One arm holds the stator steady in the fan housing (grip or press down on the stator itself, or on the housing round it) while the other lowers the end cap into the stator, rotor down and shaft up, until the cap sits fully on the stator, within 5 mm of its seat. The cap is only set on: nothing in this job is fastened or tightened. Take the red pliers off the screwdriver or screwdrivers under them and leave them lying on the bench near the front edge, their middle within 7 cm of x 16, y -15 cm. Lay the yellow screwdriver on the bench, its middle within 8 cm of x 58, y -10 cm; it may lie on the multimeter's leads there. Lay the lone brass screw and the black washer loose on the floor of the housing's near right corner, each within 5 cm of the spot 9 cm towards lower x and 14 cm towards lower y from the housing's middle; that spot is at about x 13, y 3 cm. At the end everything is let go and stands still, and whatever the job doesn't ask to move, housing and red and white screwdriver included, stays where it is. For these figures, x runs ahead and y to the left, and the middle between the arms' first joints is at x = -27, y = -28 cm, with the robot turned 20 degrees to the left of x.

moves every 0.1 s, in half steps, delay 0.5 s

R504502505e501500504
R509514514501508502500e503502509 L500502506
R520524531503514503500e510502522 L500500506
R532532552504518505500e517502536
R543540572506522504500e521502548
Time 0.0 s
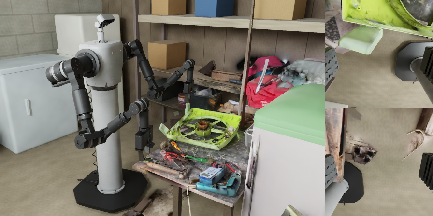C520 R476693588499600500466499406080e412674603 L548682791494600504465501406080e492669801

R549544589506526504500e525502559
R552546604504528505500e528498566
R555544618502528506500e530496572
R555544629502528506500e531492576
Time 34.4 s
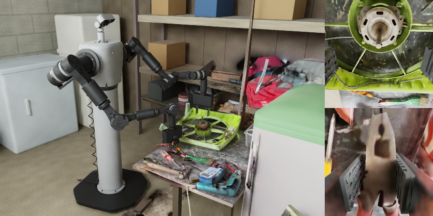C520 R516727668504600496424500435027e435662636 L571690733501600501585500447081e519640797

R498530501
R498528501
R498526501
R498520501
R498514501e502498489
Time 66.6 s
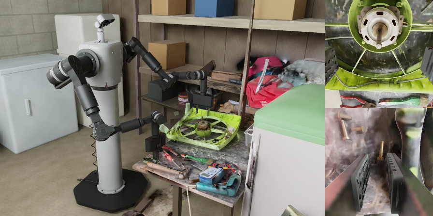C520 R490733652502600500431501427016e418667602 L570690733501600501585500447081e519640797

hold
hold
R500500500500500500484
R499500503500500500484
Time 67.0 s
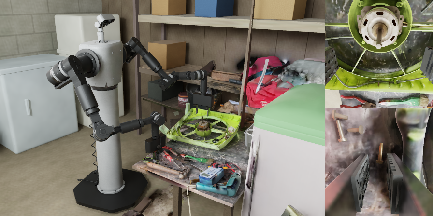C520 R490735651502600500431501427016e418668602 L570690733501600501585500447081e519640797

hold
hold
hold
R500488500
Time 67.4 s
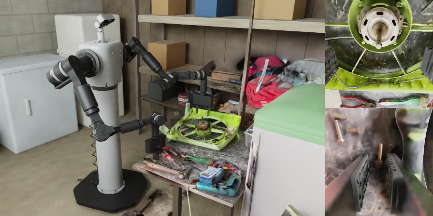C520 R490735651501600500431501427011e418668602 L570690733501600501585500447081e519640797

R500476500
R502472499
R502470499
R502470499
R502470499
R502470499
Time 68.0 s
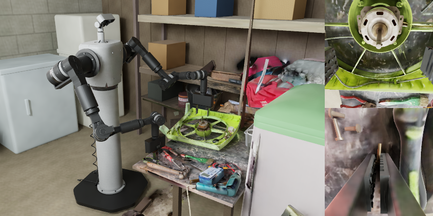C520 R489734652501600500432500427005e418668602 L570690733501600501585500447081e519640797

R502476499
R502488499
hold
hold
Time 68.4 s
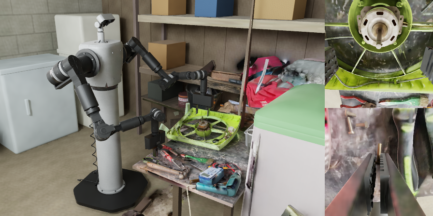C520 R489728652501600500432501427005e419667602 L570690733501600501585500447081e519640797

hold
R513500519501494497496e510498509
R542502570505476490496e529492534
R573498633507454478496e553484564
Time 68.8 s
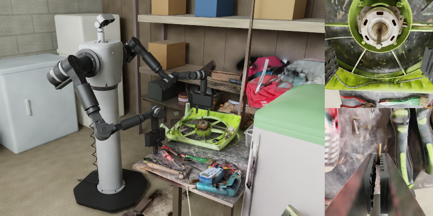C520 R489725652501600500432501427005e420666601 L570690733501600501585500447081e519640797

R593486688508438469496e571474591
R597472718505428462496e579462608
R590460723500426460496e576452611
R572452706497432461496e566448606
R551454667496444465496e550454586
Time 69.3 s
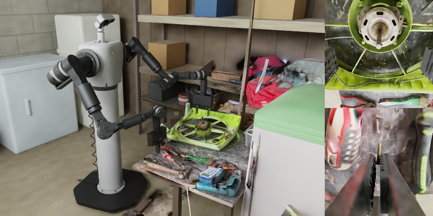C520 R495725661507600502441506419005e424664606 L570690733501600501585500447081e519640797

R527468605496466478496e528470554
R509486543497488492496e513486523
R501496510
hold
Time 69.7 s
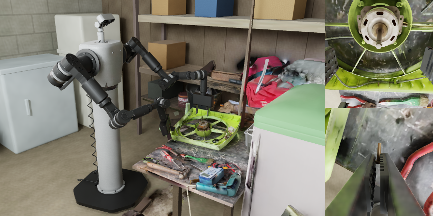C520 R514720703530595514492517402005e438657625 L570690733501600501585500447081e519640797

hold
hold
R503512501
R507524502
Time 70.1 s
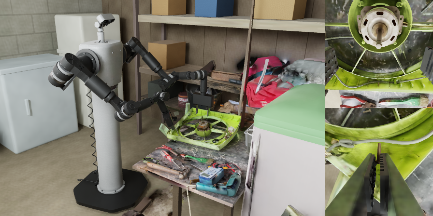C520 R519714722538590520515515402005e444651636 L570690733501600501585500447081e519640797

R505528502
R505528502
R506528504
R504530505
R503526503
R503524503
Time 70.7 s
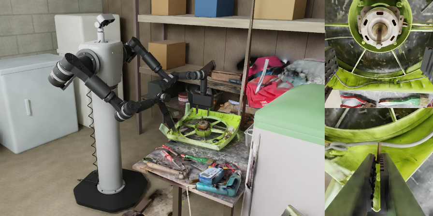C520 R520717721539590519514514402005e444652636 L570690733501600501585500447081e519640797

R505526502
R506528504
R503520503
R501512504
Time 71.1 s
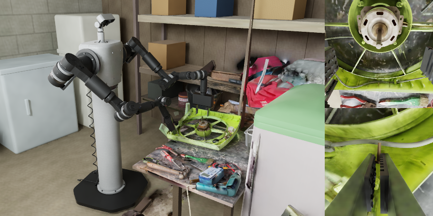C520 R522723722539590519514514402005e443653638 L570690733501600501585500447081e519640797

R501510502
R501506502500498500514
R500502500500498500511
hold
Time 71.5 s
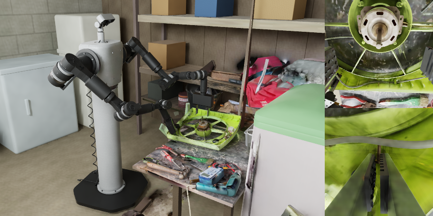C520 R523728722539590519515514402005e442653640 L570690733501600501585500447081e519640797

hold
hold
hold
R497488499
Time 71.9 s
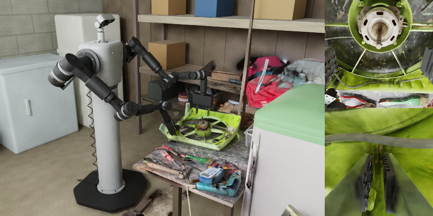C520 R523730722539590519515514402013e442653641 L570690733501600501585500447081e519640797

R494478496
R494472496
R494472494
R494472494
R494474494
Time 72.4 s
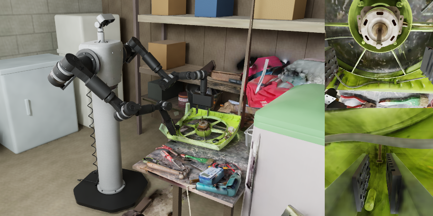C520 R523730722539590519515514402016e442653641 L570690733501600501585500447081e519640797

R494474494
R496480495
R497480497
R494476496
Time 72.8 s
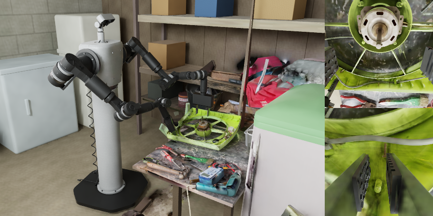C520 R521724723538590520516514402016e442653639 L570690733501600501585500447081e519640797

R494472496500500500540
R494472496500500500540
R494472496501500497529
R494472494501500497509
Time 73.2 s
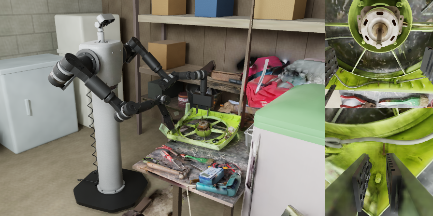C520 R520719722538590520516514402016e443652637 L570690733501600501585500447081e519640797

R495474491
R495472493
R494472496
R497478497
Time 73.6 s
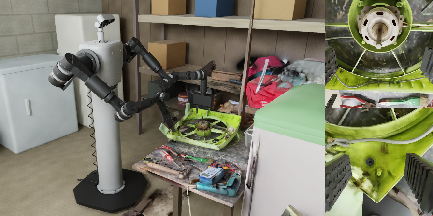C520 R519713721538590520516515402054e444651634 L570690733501600501585500447081e519640797

R499490498
hold
hold
hold
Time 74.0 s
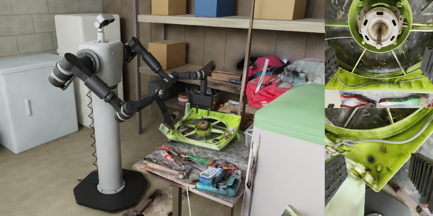C520 R517708720539590520516514402059e444651632 L570690733501600501585500447081e519640797

hold
hold
hold
hold
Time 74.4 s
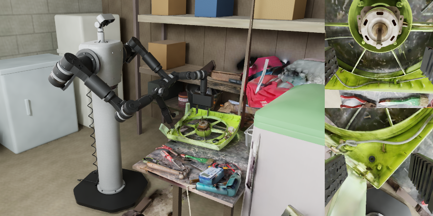C520 R517706719539590520516514402059e445650631 L570690733501600501585500447081e519640797

hold
hold
hold
hold
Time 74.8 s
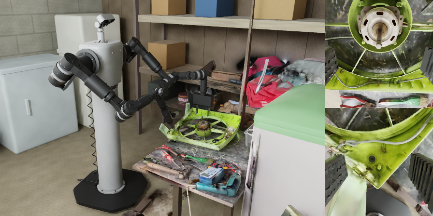C520 R517706719539590520516515402059e445650631 L570690733501600501585500447081e519640797

hold
hold
hold
hold
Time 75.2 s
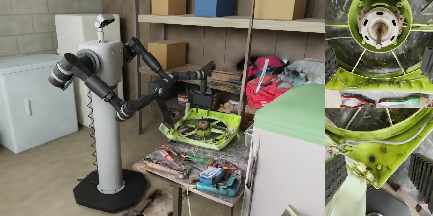C520 R517706719539590520516515402059e445650631 L570690733501600501585500447081e519640797

done
